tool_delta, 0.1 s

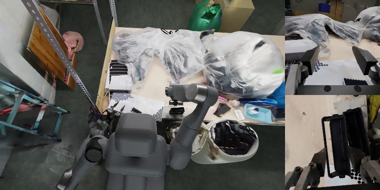R 316 1207 554, 26 96 14, -5 16 -99, 42. L -148 1174 520, 57 -1 82, 81 -12 -57, 62. Camera 1342, 2 89 46, 100 -2 0

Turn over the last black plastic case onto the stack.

R509500502499499492490 L500500500500500500501
